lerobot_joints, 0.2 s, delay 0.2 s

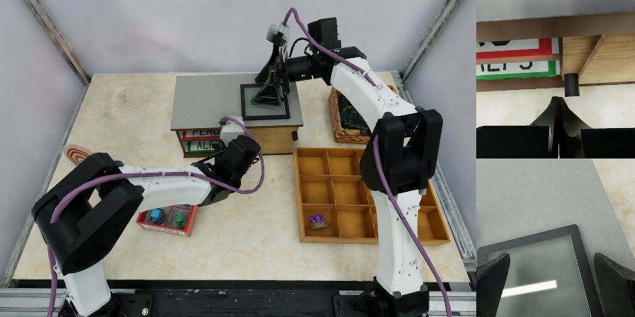R joints 13 136 126 -33 -65 -32, 519 -40 179, 10 96 -28, 98 -15 -16, 86. L joints -46 114 62 10 -40 -27, 389 33 41, 86 1 -52, -1 -100 -4, 0. Camera -5 -5 709, 50 2 -87, 0 -100 -2
{"right_j1.pos": 13.0, "right_j2.pos": 136.1, "right_j3.pos": 125.7, "right_j4.pos": -32.8, "right_j5.pos": -65.4, "right_j6.pos": -32.2, "right_grip.pos": 99, "left_j1.pos": -46.0, "left_j2.pos": 113.7, "left_j3.pos": 61.7, "left_j4.pos": 10.4, "left_j5.pos": -39.6, "left_j6.pos": -26.7, "left_grip.pos": 0}

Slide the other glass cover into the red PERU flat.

{"right_j1.pos": 12.9, "right_j2.pos": 136.5, "right_j3.pos": 126.1, "right_j4.pos": -33.3, "right_j5.pos": -64.2, "right_j6.pos": -32.5, "right_grip.pos": 100, "left_j1.pos": -47.2, "left_j2.pos": 107.8, "left_j3.pos": 57.7, "left_j4.pos": 10.8, "left_j5.pos": -43.6, "left_j6.pos": -28.6, "left_grip.pos": 0}
